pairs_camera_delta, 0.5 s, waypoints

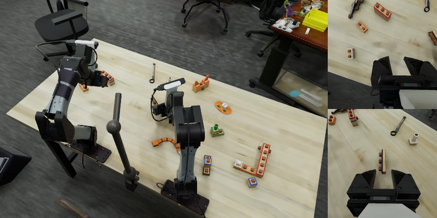R -14 -26 1317, -40 -26 88, 89 -33 31, 51. L -316 -120 1190, 6 16 99, 99 12 -8, 51. Camera 1064, 0 -63 -78

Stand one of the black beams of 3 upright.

R: position x=+1 y=-13 z=-5 rotation rx=+2.6 ry=+0.2 rz=+0.2 grip=+1 | L: rotation rx=-0.1 ry=+0.0 rz=+0.0 grip=-1
